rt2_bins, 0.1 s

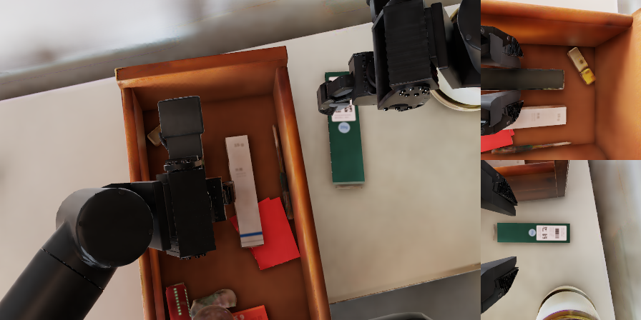R 422 -194 124, 10 -2 -99, -18 -98 0, 64. L 366 62 64, 27 -3 -96, -10 -99 0, 34. Camera 165 44 976, 25 -6 -97, -23 -97 0

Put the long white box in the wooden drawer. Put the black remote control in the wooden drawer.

0 127 129 121 128 128 126 54 128 128 126 128 128 128 185
